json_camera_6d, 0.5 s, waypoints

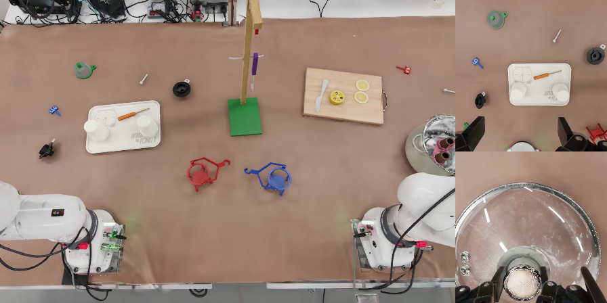R 1035 162 950, -3 35 94, -59 75 -30, 43. L -484 -372 752, -3 45 89, 100 -7 7, 84. Camera 1045, -1 -36 -93
{"right": {"position": [1.035, 0.162, 0.950], "rotation": [0.804, 0.565, -0.187, -0.595, 0.746, -0.299], "gripper": 0.043}, "left": {"position": [-0.484, -0.372, 0.752], "rotation": [-0.094, -0.892, 0.441, 0.995, -0.071, 0.068], "gripper": 0.084}}

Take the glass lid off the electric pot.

{"right": {"position": [1.058, 0.181, 0.954], "rotation": [0.808, 0.549, -0.216, -0.590, 0.754, -0.289], "gripper": 0.003}, "left": {"position": [-0.484, -0.372, 0.752], "rotation": [-0.094, -0.892, 0.441, 0.995, -0.071, 0.068], "gripper": 0.084}}
